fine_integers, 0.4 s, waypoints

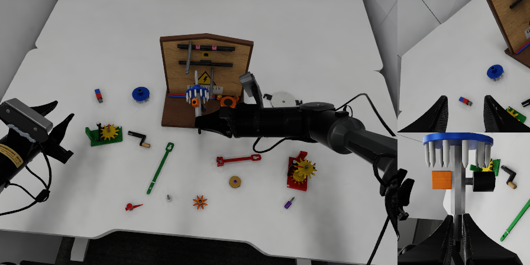R 331 -18 199, 10 94 -33, 27 -35 -90, 6. L 301 262 235, 92 -17 -36, -35 -78 -52, 31. Camera 16 -43 702, 50 5 -87, 10 -99 0
33055,-1816,19872,-19118,-1911,-2781,649,30080,26234,23483,-22429,9121,-16264,3084

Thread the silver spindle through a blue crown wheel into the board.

39350,-1988,18346,-17861,876,-1200,0,29658,21091,21760,-25496,8417,-21057,3182
